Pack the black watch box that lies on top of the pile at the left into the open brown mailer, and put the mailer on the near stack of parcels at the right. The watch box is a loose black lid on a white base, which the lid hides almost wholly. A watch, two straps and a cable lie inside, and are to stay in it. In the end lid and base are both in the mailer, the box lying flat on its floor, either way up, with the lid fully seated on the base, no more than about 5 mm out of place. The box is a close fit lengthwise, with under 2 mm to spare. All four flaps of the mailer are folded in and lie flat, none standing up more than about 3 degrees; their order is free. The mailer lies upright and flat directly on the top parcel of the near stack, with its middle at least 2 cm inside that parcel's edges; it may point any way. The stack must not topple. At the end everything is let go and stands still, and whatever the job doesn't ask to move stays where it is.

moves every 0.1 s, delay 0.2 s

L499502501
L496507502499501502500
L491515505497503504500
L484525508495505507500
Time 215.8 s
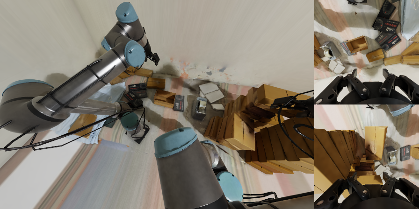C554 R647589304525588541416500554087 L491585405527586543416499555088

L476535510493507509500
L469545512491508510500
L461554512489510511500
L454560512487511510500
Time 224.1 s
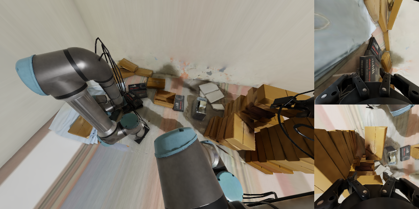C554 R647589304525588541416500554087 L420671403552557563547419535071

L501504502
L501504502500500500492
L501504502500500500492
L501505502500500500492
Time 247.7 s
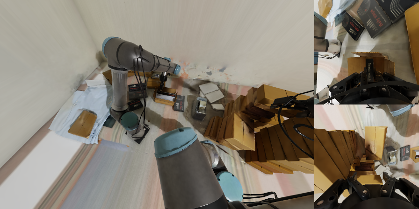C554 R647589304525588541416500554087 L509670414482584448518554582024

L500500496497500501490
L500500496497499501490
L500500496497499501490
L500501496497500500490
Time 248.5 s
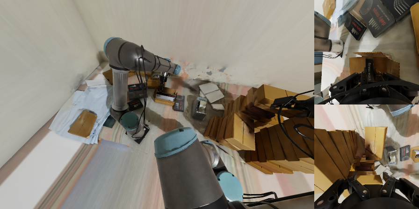C554 R647589304525588541416500554087 L508671412481581444517558579024

L500500497
hold
hold
hold
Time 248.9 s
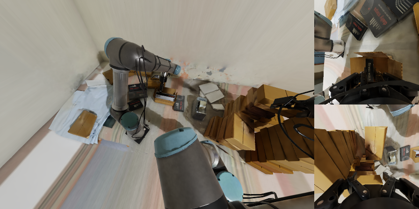C554 R647589304525588541416500554087 L508671411481580443516560578024

hold
hold
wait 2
L500500500500500500515
L500500500500500500515
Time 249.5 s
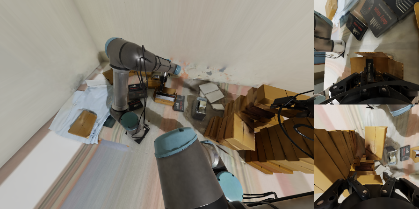C554 R647589304525588541416500554087 L508671411481579442516561578024

L500500500500500500515
L500500500500500500515
L500500500500500500515
hold
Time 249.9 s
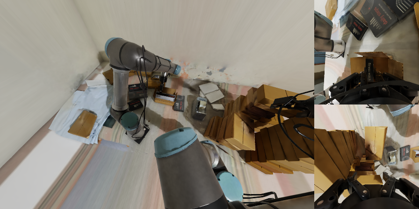C554 R647589304525588541416500554087 L508671411481579442516561578038

hold
hold
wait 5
R499499500499503502500 L501502503500500500514
R498498500498506505500 L501504507500500500514
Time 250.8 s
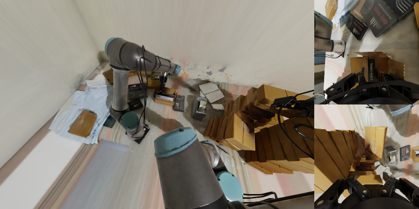C554 R647589304525588541416500554087 L508671411481579442516561578039

R496496500497512509500 L502505509500500500524
R495494500495517513500 L502505510500500500524
R494493501494521516500 L502504512500500500521
R494492501494524518500 L502502514500500500514
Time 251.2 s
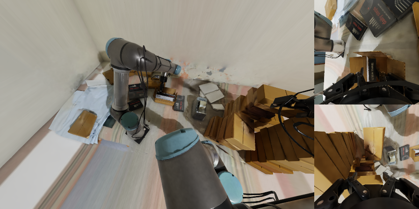C554 R646589304523590538419497559087 L509672412481579442516561578053

R494492501494522517500 L502496514500500500505
R495493501495520515500 L502490514501499499500
R495494500495517513500 L502485514
R496494500496515511500 L502483513
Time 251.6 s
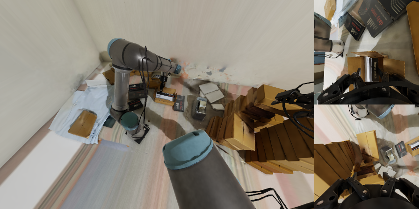C554 R644587304516594529433489573087 L509672415481579442516561578067

R496495500496514510500 L499482508504499497486
R496495500496514510500 L496480504507499494488
R496495500496513510500 L494479500510499492488
R496495501497513510500 L492480497511499491488
